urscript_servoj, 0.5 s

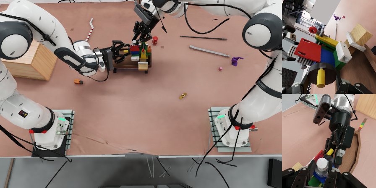R joints 24 26 19 -100 43 123 -106, 416 27 235, -37 58 -72, 85 52 -2, 31. L joints -30 17 -6 -144 -147 120 -128, 417 74 160, 39 -90 -22, -50 -1 -86, 56. Camera -225 8 1027, 37 -1 -93, -2 -100 0
servoj([0.4193, 0.4526, 0.3277, -1.7457, 0.7439, 2.1483, -1.8480]) # right
rq_move(166) # right
servoj([-0.5314, 0.2903, -0.1030, -2.5055, -2.5639, 2.0966, -2.2261]) # left
rq_move(93) # left

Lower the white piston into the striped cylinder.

servoj([0.4079, 0.4337, 0.3248, -1.7418, 0.7376, 2.1221, -1.8379]) # right
rq_move(169) # right
rq_move(208) # left
